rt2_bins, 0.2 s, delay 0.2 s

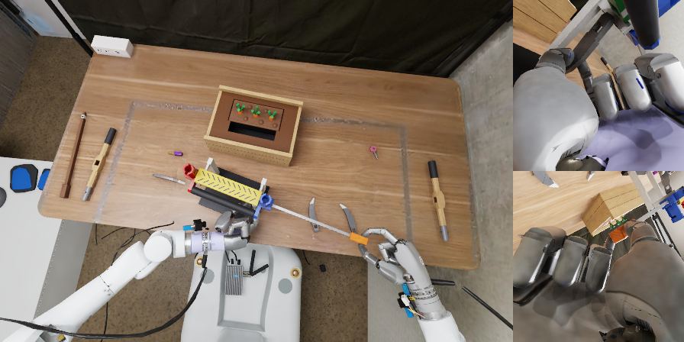R 369 -323 164, 30 81 -50, -94 34 0, 17, tips -60 -147 228, -57 -173 229, -30 -142 132, -10 -145 128, 10 -152 121. L 451 -19 81, 92 -38 9, -38 -92 6, 5, tips -49 165 210, -50 180 213, -24 158 120, -4 160 116, 15 166 107. Camera 337 -46 882, 26 2 -96, 8 -100 0

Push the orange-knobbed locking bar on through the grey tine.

0 127 125 128 128 128 128 255 128 128 128 128 128 128 128 128 128 128 128 128 128 128 128 128 128 128 128 128 128 255 128 128 128 128 128 128 128 128 128 128 128 128 128 128 128
